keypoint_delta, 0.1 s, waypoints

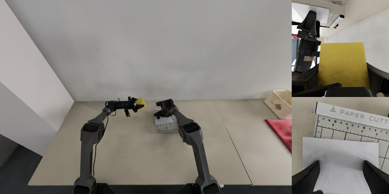R 118 848 581, -6 98 18, 97 2 23, 74. L -60 718 621, 88 30 35, -39 7 92, 57. Camera 863, -2 72 69, 100 3 0

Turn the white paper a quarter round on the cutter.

R507502502499501464486499520 L499500501506499489497500507
